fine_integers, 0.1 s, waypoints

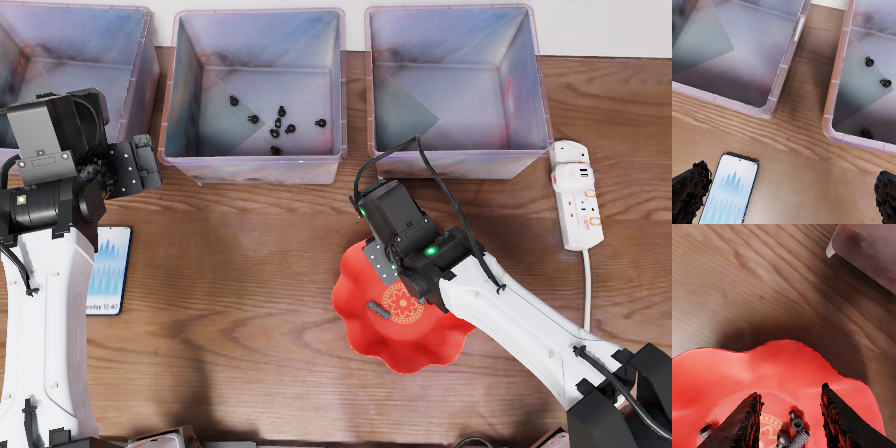R 335 -47 110, 45 8 -89, 53 -83 19, 31. L 390 345 250, 62 15 -77, 23 -97 0, 89. Camera 57 45 914, 35 0 -94, 2 -100 1
33485,-4719,11042,28608,9044,7166,3102,39007,34532,24953,-28686,-3320,-10235,8914

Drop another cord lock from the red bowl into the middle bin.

31085,-6615,9058,28369,8751,7078,3180,38961,34531,24945,-28732,-3322,-10226,8923
